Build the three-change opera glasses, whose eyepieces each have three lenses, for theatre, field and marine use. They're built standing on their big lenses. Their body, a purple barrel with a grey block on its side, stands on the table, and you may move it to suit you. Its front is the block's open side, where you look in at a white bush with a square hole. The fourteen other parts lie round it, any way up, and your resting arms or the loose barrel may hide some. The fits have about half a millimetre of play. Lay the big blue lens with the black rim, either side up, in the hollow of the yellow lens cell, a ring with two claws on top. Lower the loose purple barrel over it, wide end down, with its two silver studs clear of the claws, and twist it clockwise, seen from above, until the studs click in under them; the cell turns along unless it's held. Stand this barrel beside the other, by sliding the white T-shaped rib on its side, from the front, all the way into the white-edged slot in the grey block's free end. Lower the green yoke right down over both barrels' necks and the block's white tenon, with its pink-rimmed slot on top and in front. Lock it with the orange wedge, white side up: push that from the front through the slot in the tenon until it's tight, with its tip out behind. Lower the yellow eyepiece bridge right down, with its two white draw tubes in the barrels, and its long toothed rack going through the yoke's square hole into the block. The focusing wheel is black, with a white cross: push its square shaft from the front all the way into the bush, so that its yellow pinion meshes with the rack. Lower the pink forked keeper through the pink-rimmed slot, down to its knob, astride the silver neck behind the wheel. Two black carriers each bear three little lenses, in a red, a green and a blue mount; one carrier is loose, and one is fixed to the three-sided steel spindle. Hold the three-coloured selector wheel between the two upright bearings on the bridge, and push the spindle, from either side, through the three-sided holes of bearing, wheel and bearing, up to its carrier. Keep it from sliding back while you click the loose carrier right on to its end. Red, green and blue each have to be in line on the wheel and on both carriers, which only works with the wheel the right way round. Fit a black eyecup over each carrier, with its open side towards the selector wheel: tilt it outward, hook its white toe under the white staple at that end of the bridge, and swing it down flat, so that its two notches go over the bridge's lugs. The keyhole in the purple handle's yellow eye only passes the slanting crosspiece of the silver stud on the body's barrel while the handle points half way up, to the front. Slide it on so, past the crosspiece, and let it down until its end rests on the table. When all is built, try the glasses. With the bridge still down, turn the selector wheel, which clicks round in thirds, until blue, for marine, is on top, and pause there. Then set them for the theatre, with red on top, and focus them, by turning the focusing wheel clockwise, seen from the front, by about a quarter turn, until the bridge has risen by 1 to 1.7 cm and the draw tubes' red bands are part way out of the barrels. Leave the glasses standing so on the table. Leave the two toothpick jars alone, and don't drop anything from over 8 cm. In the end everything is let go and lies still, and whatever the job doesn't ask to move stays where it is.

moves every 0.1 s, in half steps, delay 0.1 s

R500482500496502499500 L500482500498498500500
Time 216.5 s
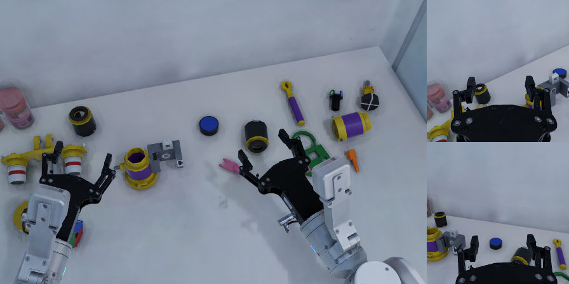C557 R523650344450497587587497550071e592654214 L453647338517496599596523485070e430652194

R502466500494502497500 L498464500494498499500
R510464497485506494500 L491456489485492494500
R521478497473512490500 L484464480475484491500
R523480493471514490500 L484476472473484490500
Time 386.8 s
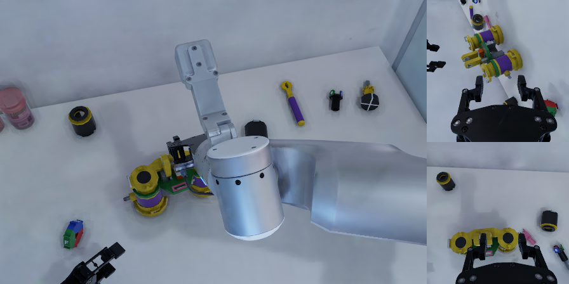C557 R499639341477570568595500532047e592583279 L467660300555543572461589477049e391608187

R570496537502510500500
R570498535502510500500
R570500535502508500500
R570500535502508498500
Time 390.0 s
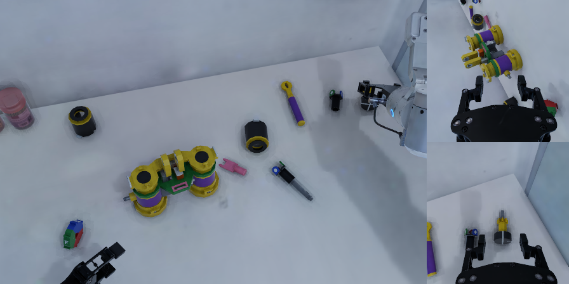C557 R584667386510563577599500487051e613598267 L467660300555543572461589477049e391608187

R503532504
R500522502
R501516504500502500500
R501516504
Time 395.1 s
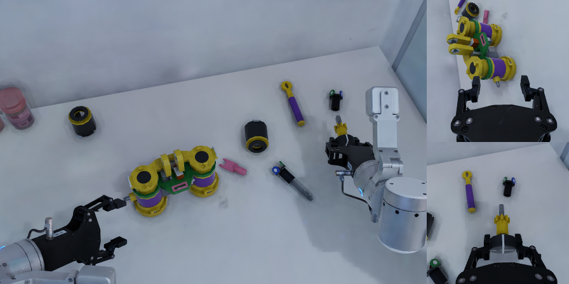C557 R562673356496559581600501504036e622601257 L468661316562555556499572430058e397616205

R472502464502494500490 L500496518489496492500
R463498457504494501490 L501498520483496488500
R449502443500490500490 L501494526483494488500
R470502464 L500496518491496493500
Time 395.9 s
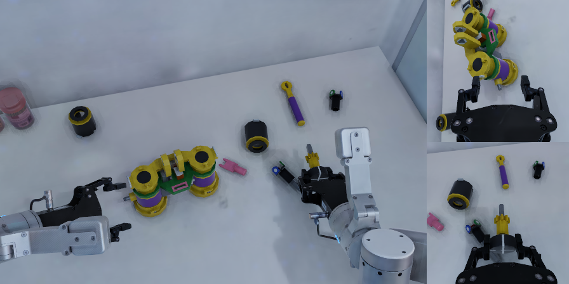C557 R545672339487556582599501514036e622604256 L468661323567557549514554417058e402619214

R460502469500492500490e494520497 L500496518491496493500
R453502462502492500490 L502498518483494488500
R438502450502490502490 L501498524482494486500
R460502469500494502490 L500498518491496493500
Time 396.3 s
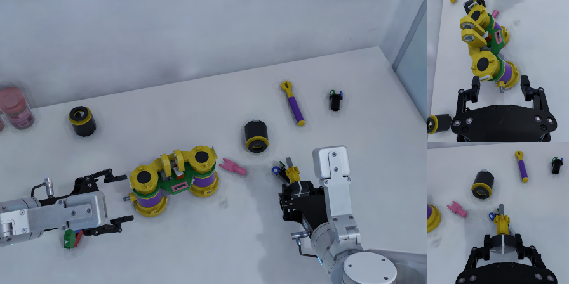C557 R536673332483555582598501520036e620607257 L468661327569556545521544413058e404619219

R457502472500494500490 L500498518491496493500
R446500469502492500490 L501500520485494488500
R429502458502490502490 L503500525481494487500
R457502474502494500490 L502498514489496492500
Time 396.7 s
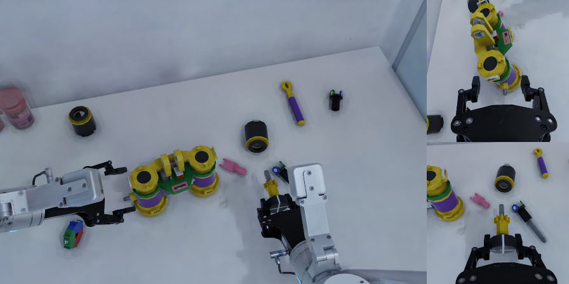C557 R527673327480554582597501523036e616610260 L468662330571556542527533409058e407620223

R452504480500492500490 L502502512491496491500
R442504480502492500490 L502510512485496488500
R427504474502490500490e460538511 L504514513481494487500
R454504482e475530503 L503506510489496492500
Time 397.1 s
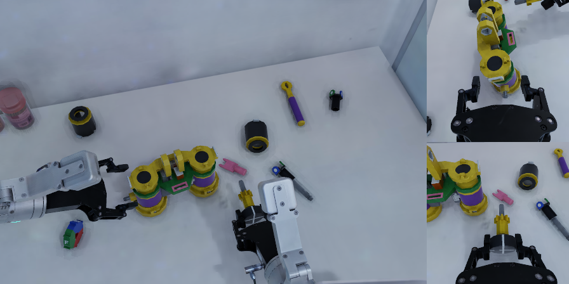C557 R515673322474553581595500530036e609615263 L469664332574555539532521408058e411621227

R455506488500496502490 L505508507489496491500
R442506494502494500490 L507512505483494488500
R429504491504490501490 L509518505483494488500
R452502494502494500490 L507510505489496491500
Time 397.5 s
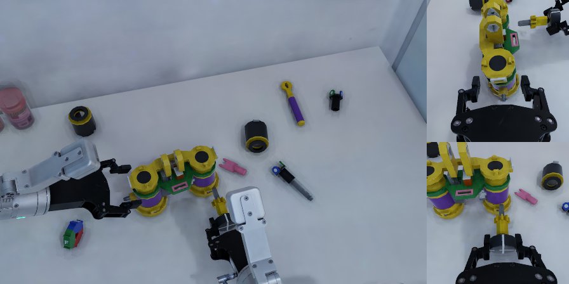C557 R505674320471551581594501534036e603619264 L470666333577553536536510407058e414621230

R464504501500496500490 L508510503491498493500
R462504509502496500490e476518501 L508512503491498493500
R462500509502496500490e476518501 L509512505491496493500
R471502504500496500490 L508510503491496493500
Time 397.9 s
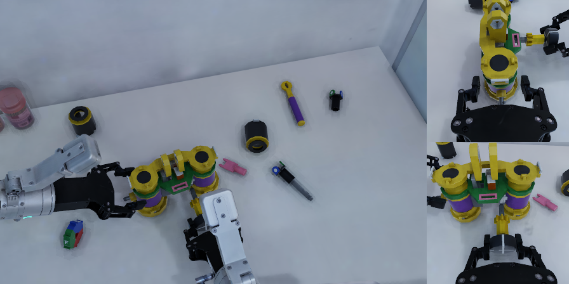C557 R497675321468551580593500537036e597622266 L471669334579551534539501408058e417622232

R479500505 L506506501495498495500
R487500510
R488498513
R490496515502498500490
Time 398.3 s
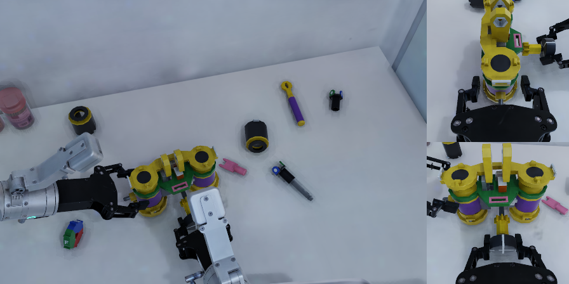C557 R494676323467551580593500538036e594623267 L471670334579551534540500408058e417623232

R488496515
R490498515 Le497490506
R491496511e497508496 Le495488505
R495496507e501506494 L496500501
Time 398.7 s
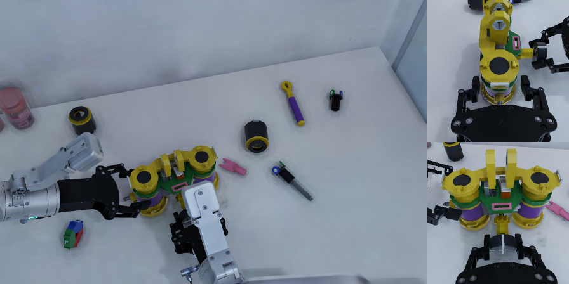C557 R492675325467550580592499539036e593623267 L472670334579551534540499408058e417622233

hold
hold
hold
hold
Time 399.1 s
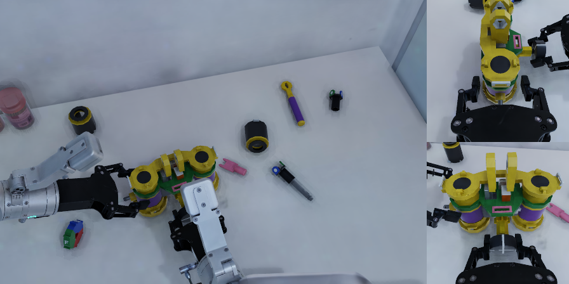C557 R492675325467550580592500538036e593624266 L472670334579551534540499408058e417622233

hold
hold
hold
L506512503
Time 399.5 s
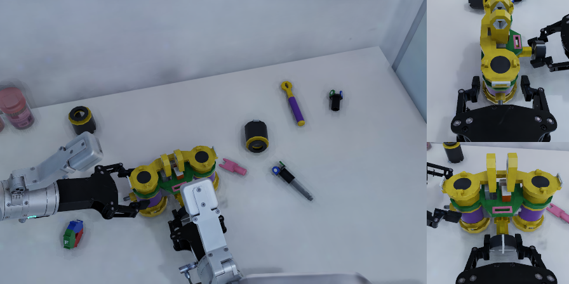C557 R492675325467550580592500538036e593624267 L472670334579551534540499408058e417622233

L510520503
L514522502
L510518501
L508514501
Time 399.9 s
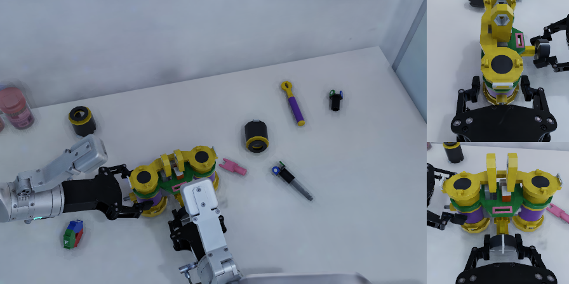C557 R492675325467550580592500539036e593624267 L473673335579551534540499408058e419622234

L508512501
L508514501
L508512501
L506512501
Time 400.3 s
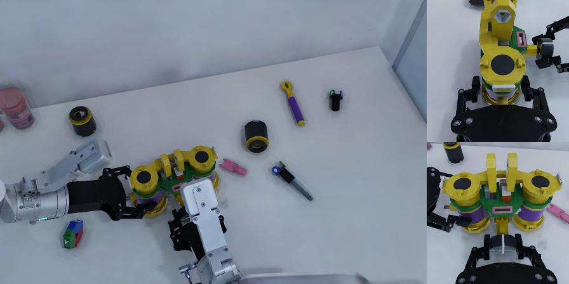C557 R492675325467550580592500539036e593624267 L474675335579551534540499408058e420623235

L506512499
L504508499498502500460
L504504499498502500460
L502500500500500500460
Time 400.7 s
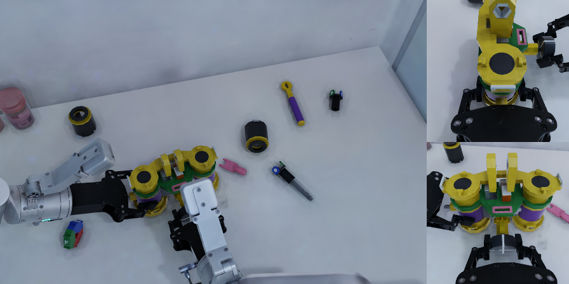C557 R492675325467550580592500539036e593624267 L475676335580551533539499408046e421623236

L502500500500500500460
L504500501500500500460
L502502500
L502502500
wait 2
R499500504500498502490
R499502508
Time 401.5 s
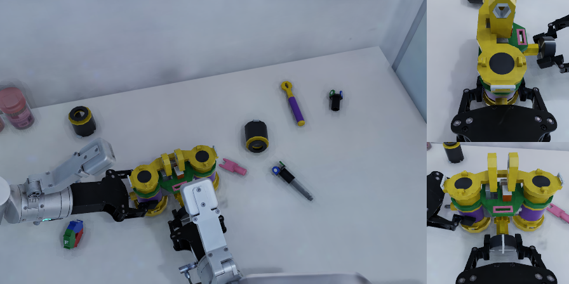C557 R492675325465550579592501540036e593624267 L475676336580551534540499408046e422623236

R502502512
R501498510
R499498508
R497498506
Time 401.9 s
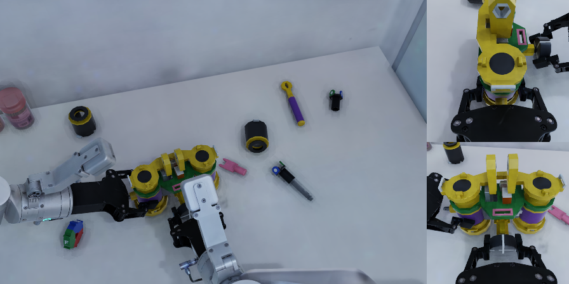C557 R492676327466550579592501539036e593624267 L475676336580551534540499408046e422623236

R497498506
R497498506
R497498510
R496500514
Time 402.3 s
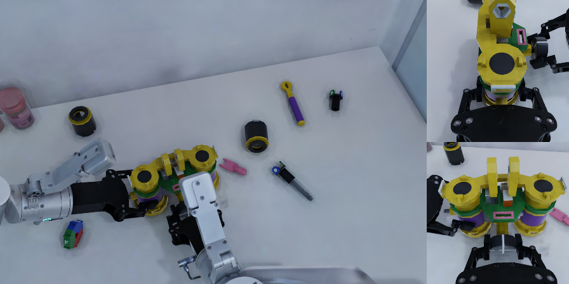C557 R491676328466550579592501539036e592624267 L475676336580551534540499408046e422623236

R494498513
R495498507
R497500506e497508496
R497500506e497508496
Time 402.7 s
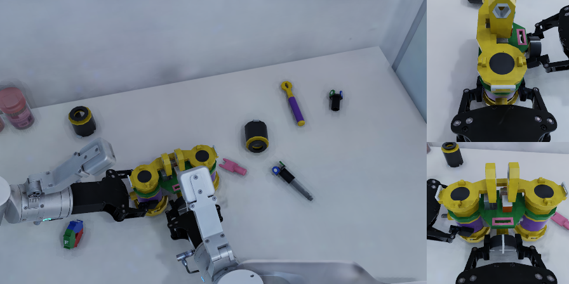C557 R491675330466550579592500539036e591624267 L475676336580551534540499408046e422623236

R497500504
R496500503
R495500505
R497500506
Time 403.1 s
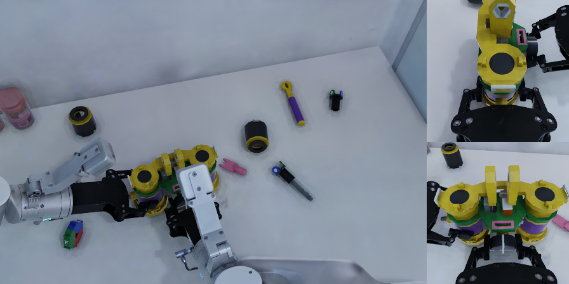C557 R490675331466550580592501539036e591624267 L475676336580551534540499408046e422623236

R497500504
R497500504
R497500506
R497500504
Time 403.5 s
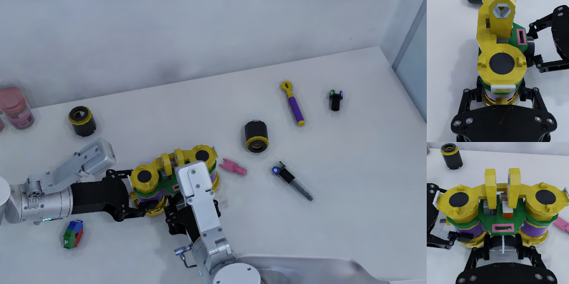C557 R490675332466550580592501539036e590624267 L475676336580550534540499408046e422623236

hold
hold
hold
R498500498502500500516 L500500498500500500516
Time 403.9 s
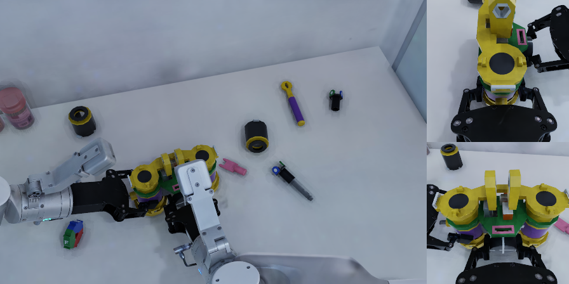C557 R489675332466550580592500539036e590624267 L475676336580550534540499408046e422623236

R498500498502500500516 L500500498500500500516
R500500498500500500514 L500500500500500500513
L498496502
L498496502
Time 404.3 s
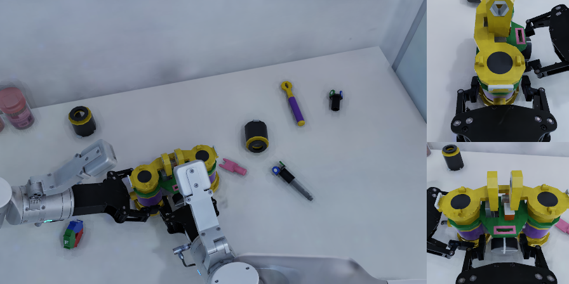C557 R489675332465550580592501540050e590624267 L475677335580551533539498408060e421623235

L498496502
hold
R507482491 L490482499
R511462481 L482468496
R521440479498486500500 L467448488
R531430480496474499500 L460438481
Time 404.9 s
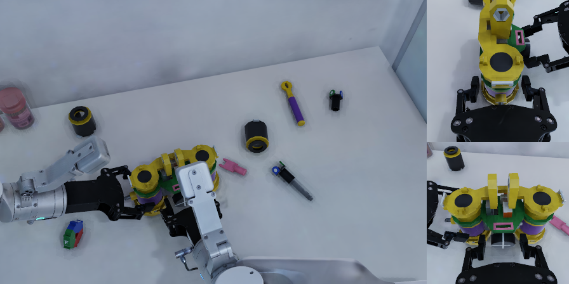C557 R491670328462551577590501544051e596621267 L472671334579551533540498408060e418622233

R553452515498474498495 L460448481
R559480540498476498495 L466464483
R568494551499480496500 L472474482
R566496551499480496493e554466475 L476478487
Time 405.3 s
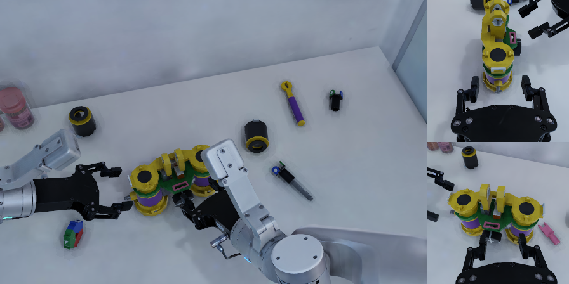C557 R502664332447554565578501563046e611611264 L464663330579551534540499408060e411619228

R568496551499478496493e546470476 L479482487
R566498549498480498500 L483484490
R568500551499480496493 L491490495e487484494
R566502551499478496494 L498494498e490484499
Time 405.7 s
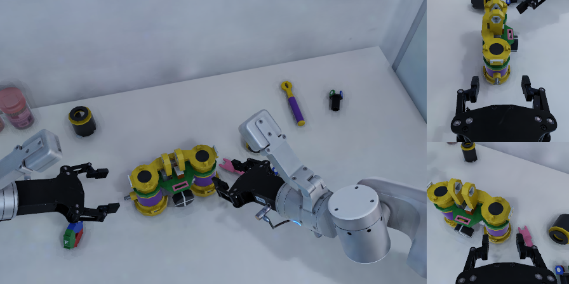C557 R511664339437556554566502575039e617605261 L461660328580550534540498408060e408617226

R564504551499480496500
R542502534500490498500
R521514523500492498494
R508528513498484498494
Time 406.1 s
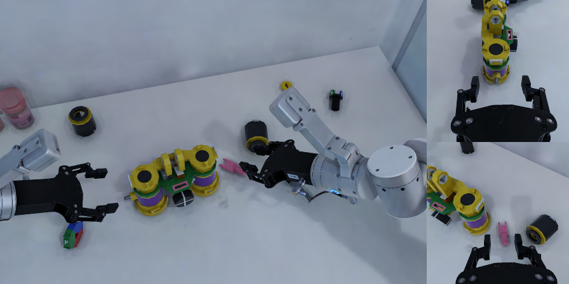C557 R520667346432558545556501583032e618603261 L461660328579551533540499408060e408616226

R510530517498486498500
R506524515498490500500
R503514508
R497512506500496500500
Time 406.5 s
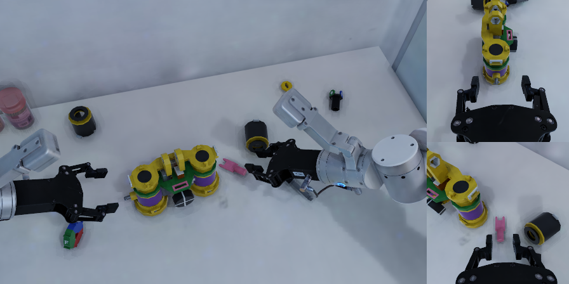C557 R522671348430559540551502586030e615604263 L461660328580551533540499408060e407615227

R492512503500494500500 Le496488501
R490514503 Le494486503
R492514503500496500500 L496502499
R492514501500494500500
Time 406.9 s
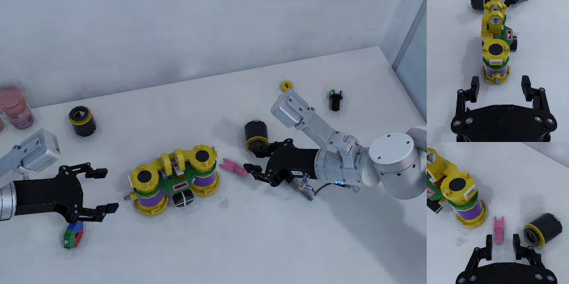C557 R521674349428559538548502588030e613604264 L461660328579551534540499408060e407614227

R492514501498494500500
R494508501
R496504501
hold
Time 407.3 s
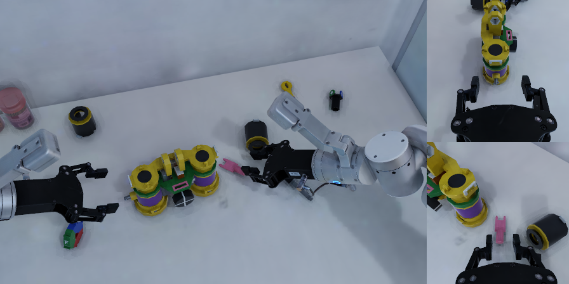C557 R520675349428559536547502588030e612605265 L461660328580551533539499408060e407614227

hold
hold
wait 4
R494512501500504498500
R488522502498508498500
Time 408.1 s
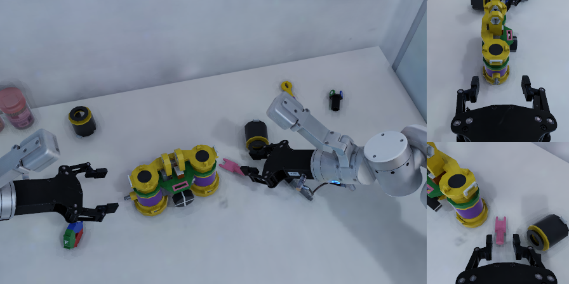C557 R520676350429559537547501588030e611606266 L461660328580551533539499408060e407614227

R484526498498508498500
R488522498
R490518499
R496514503
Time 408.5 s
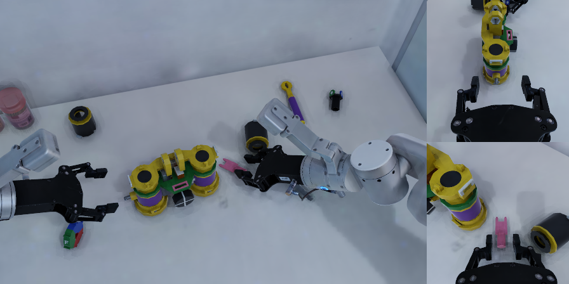C557 R517681350430560539550502586030e609608266 L461660328580551533539499408060e407614227

R496512503
R496514501
R496512501
R498510502
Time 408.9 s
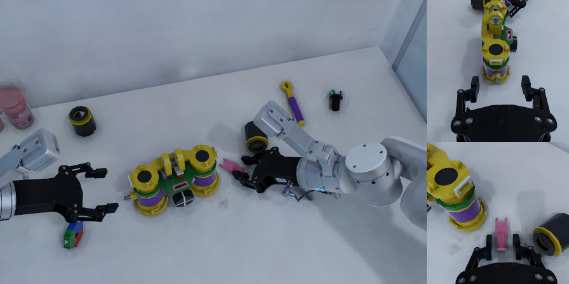C557 R516683350430560539550502586030e608609267 L461660328580551533539499408060e407614227

R496508501
R498506500498500500470
R500504500498500500470
R500502500500500500482
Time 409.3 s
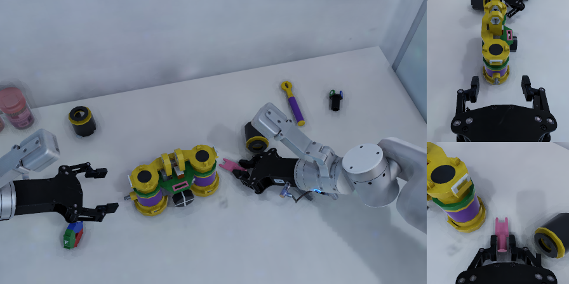C557 R516684351430560539550502586012e607609267 L461660328580551533539499408060e407614226

R500500500500500500488
R500500500500500500488
R500500500500500500488
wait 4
R500482500502496498490 L500500500493488493500
R500464500504494497490 L500500500486478486500
R506452501511484489490 L503502496482476484500
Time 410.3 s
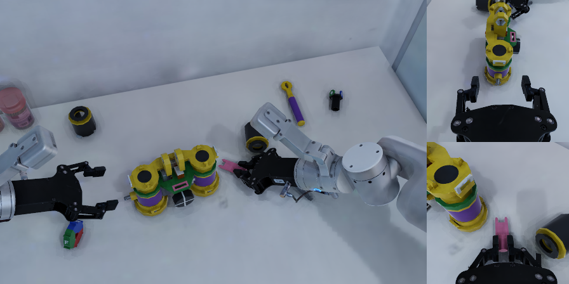C557 R515681350430561538548501588012e607607268 L460660329579548538547492412060e406615224

R508454499516476482490 L504502497482476484500
R512454500518474482490 L505502495484476484500
R512454498518472482490 L503502494484476484500
R516458498518474482490 L503502494482476484500
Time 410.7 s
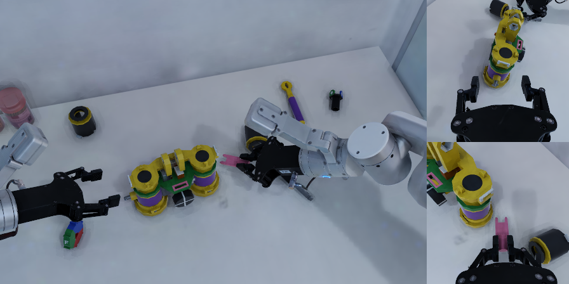C557 R517673349432566532529484594012e609601269 L460660329576544547561475425060e404618219

R514456498518474482490 L503500496482476484500
R515458494518472482490 L504500497484476484500
R517456494518472482490 L505502495484476484500
R519458494518474482490 L505502495482476484500
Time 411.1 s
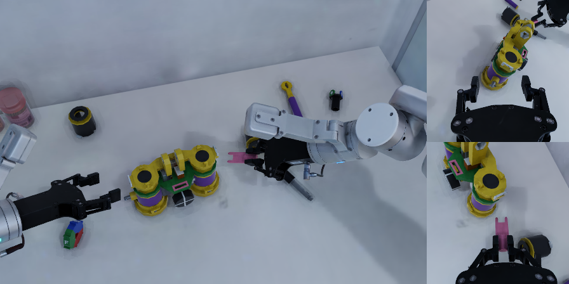C557 R520666347435572527505470595012e611594269 L460660330571542556570458442060e403621213

R517458494518474482490 L505502495482476484500
R517460492518472482490 L505500495484476484500
R517458492518472482490 L505502495484476484500
R515458492518474482490 L505502495484476484500
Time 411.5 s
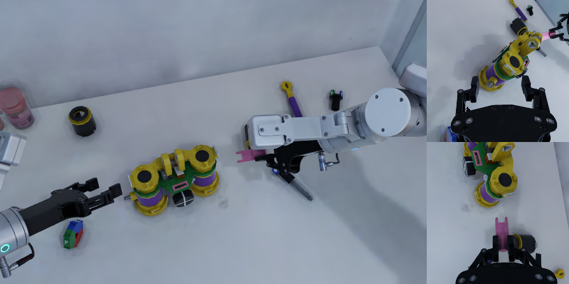C557 R524659345441577523481458589012e612588268 L460660330564541565574443463060e403625209

R513458490518474482490e509482495 L505500495484476484500
R510460487518472482490e509484495 L504500497482476484500
R506458485518472482490 L506500497482476484500
R496462481518474482490 L509498495491488489500
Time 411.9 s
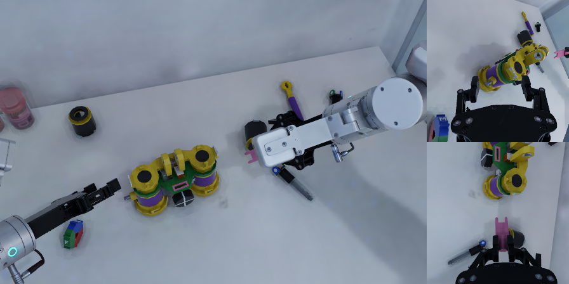C557 R526651341448582523455451575012e613583268 L459660329556543571571431487060e404628205

R487468478516474482490 L509498495e507514493
R477482477516472482490 L504498499e506510497
R464490479518470482490 L506498499
R460496479516470482490
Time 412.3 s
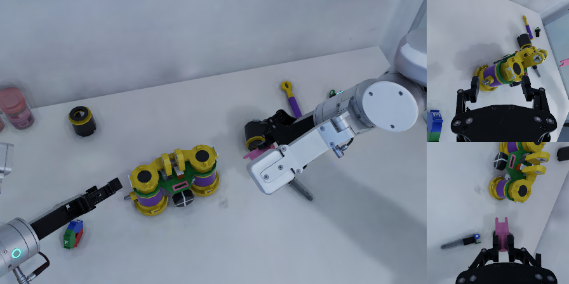C557 R523648338454586524437450560012e611580269 L460660329556543571570430487060e405630204

R460496483516470482490
R459496487518470482490
R457498488519472480490
R457498488517472480490
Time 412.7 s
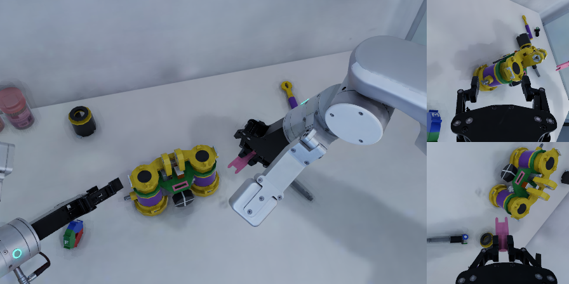C557 R515648336462588526420454539012e605577272 L460660329556542571570430487060e405630204

R455496490516470482490
R459496493516470482490
R460498495517472480490e459496517
R458498497519472480490e457498517
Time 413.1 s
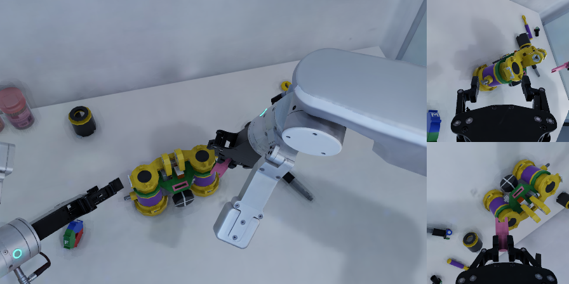C557 R506647335469590531407464512012e596574276 L460660329556542571570430487060e405630204

R454500494516472482490
R456502494516472482490
R458500497516472482490
R458504495516472482490
